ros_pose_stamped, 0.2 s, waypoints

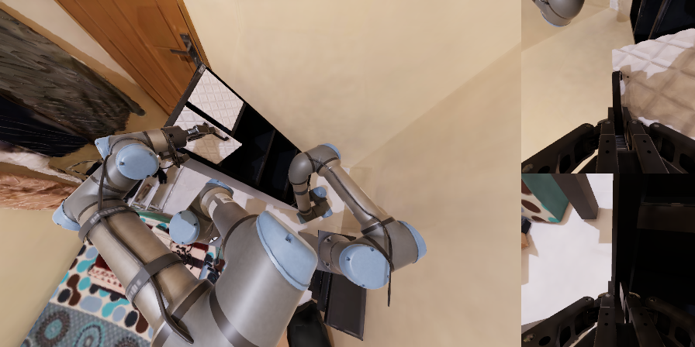R 247 -133 379, -23 48 -85, 97 10 -21, 11. L 376 285 1122, 66 -52 -54, 3 74 -67, 13. Camera 71 -20 1598, 31 15 -94, 18 -98 -10
right_pose: {position: {x: 0.2465, y: -0.1331, z: 0.3792}, orientation: {x: -0.663, y: -0.695, z: -0.098, w: 0.260}}
right_gripper: {position: 0.0107}
left_pose: {position: {x: 0.3762, y: 0.2849, z: 1.1216}, orientation: {x: -0.114, y: 0.871, z: -0.343, w: 0.333}}
left_gripper: {position: 0.0133}

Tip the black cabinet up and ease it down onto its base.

right_pose: {position: {x: 0.2464, y: -0.1359, z: 0.3803}, orientation: {x: -0.662, y: -0.696, z: -0.099, w: 0.260}}
right_gripper: {position: 0.0102}
left_pose: {position: {x: 0.3816, y: 0.2698, z: 1.1267}, orientation: {x: -0.114, y: 0.873, z: -0.340, w: 0.330}}
left_gripper: {position: 0.0000}
